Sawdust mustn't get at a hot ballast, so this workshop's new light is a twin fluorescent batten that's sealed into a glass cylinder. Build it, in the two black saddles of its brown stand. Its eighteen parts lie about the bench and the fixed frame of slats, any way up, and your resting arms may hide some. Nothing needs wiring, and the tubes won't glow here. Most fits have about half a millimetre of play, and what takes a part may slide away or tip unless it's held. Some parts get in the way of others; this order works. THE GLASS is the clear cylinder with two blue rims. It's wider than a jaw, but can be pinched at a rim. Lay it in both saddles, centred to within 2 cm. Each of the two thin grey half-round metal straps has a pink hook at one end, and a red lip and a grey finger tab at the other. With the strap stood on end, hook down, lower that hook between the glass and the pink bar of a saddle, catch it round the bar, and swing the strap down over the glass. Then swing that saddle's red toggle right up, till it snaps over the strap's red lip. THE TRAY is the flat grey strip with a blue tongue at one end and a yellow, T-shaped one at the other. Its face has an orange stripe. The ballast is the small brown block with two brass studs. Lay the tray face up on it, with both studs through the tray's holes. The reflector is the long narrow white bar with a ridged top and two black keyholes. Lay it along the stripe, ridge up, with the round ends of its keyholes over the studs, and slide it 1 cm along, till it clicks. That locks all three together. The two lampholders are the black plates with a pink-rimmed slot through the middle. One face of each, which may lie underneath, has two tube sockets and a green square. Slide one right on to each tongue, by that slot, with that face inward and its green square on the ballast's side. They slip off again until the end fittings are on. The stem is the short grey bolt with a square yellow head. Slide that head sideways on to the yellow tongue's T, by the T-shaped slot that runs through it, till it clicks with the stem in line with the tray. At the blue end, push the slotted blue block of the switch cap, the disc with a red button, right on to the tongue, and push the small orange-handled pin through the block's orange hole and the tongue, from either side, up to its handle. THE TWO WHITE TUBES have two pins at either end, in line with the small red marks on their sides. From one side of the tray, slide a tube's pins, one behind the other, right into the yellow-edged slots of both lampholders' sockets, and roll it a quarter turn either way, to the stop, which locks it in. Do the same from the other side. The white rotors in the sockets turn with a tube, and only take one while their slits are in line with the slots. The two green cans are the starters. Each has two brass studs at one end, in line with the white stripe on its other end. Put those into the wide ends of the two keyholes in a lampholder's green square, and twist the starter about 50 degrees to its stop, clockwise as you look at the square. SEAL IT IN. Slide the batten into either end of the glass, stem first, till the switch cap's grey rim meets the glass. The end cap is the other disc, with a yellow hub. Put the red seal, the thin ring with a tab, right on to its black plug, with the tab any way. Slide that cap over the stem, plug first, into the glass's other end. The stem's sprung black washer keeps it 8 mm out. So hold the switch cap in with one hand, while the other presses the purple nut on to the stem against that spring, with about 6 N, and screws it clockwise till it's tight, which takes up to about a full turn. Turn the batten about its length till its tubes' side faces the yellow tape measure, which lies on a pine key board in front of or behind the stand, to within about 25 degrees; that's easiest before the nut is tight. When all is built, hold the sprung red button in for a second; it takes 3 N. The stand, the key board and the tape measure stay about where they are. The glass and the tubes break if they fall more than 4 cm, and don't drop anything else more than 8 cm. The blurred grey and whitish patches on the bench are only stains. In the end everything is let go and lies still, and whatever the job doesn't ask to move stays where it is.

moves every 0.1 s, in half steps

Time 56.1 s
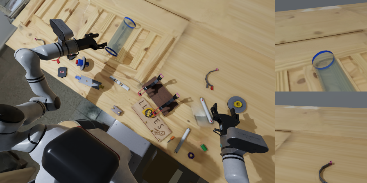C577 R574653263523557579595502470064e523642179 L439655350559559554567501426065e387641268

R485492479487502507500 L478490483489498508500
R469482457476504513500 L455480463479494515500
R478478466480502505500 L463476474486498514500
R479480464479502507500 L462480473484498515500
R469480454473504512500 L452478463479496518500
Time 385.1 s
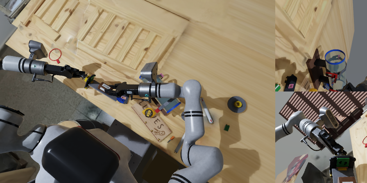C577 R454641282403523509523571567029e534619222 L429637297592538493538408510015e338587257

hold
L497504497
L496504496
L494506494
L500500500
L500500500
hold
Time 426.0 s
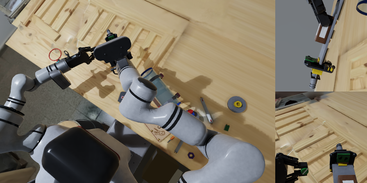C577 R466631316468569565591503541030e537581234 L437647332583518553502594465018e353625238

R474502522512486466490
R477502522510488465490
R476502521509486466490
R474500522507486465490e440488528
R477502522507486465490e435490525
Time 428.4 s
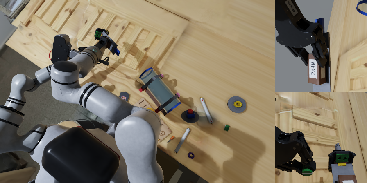C577 R452632331503571570548437562030e495571246 L436647332583518553502594465018e353625237

L524470527500498497490
L531462531
L529466530501498499490
L528466531
L528464531501500499490
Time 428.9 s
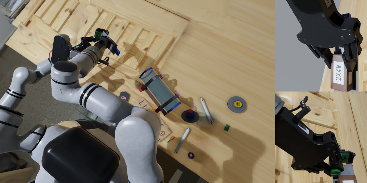C577 R452632331503571570548437562030e495571246 L444638340582516555506593463018e351623247

L517478520
L506492506
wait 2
L501502501
L501502504501498501490
hold
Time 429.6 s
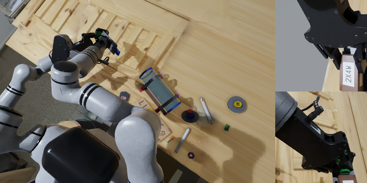C577 R452632331503571570547437562030e495571246 L445637342581516556506593464018e350622251

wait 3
L500500500
L499500501
L497502503
L496502504
L497502506
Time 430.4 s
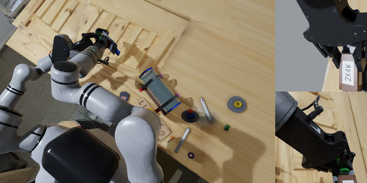C577 R452632331503571570547437562030e495571246 L445637342581516556506593465018e350622251

L497500506
L494500506
L494502506
L497502506
L497502506
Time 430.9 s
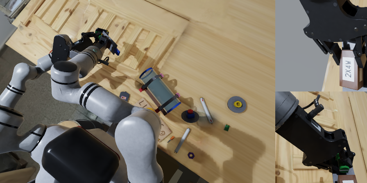C577 R452632331503571570547437562030e495571246 L444637343582516556506593465018e350622252

L496500504
L494502506499500499490
L496502504
L496502504
L496502504
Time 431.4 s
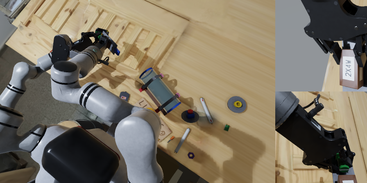C577 R452632331503571570547437562030e495571246 L444637344582516555506593464018e350620253

L496502504
L496500504
L496500504
L497502503
L497502503
L497500503
L497500503
L497502503
L497502503
L497502503
L497502503
L497502503
L497500503
L497500503
L497500503
L497500503
L497500503
hold
L497502503491504511490
L499502501483510522490
L497502503484514532490
L497502503483514534490
L496502501484514532490
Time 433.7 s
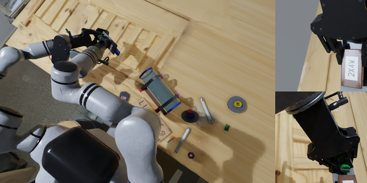C577 R452632331503571570547437562030e495571246 L444637344581540543485585449018e344598268

L496502501484514532490
L497504500481514532490
L497504500481514532490
L496502501483512531490
L496502501481514530490
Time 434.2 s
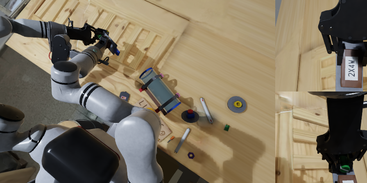C577 R452632331503571570547438562030e495571246 L444638343572564526461568438018e350578283

L496502501481514530490e555474558
L497500500481512530490
L499502501484512527490
L500502500487512524490
L499504499490510518490
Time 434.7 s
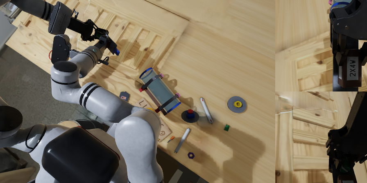C577 R452632331502571570547437562030e495571246 L443638343557582507441546433018e364573296

L499502501493508515490
L497504500491506514490
L499504499493506513490
L497506500493506513490
L496506499491506514490
